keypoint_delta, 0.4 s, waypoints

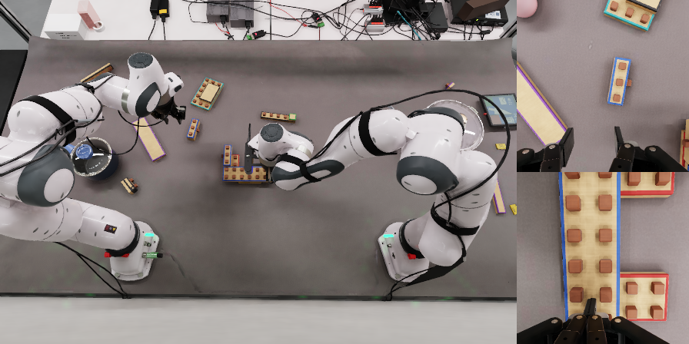R 31 1165 419, 0 100 -1, 2 1 100, 0. L -347 1043 594, -1 100 0, 100 1 -2, 49. Camera 1214, -1 94 34, 100 1 0

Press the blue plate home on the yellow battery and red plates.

R503531497506499500506499491 L500500500496499501505499501
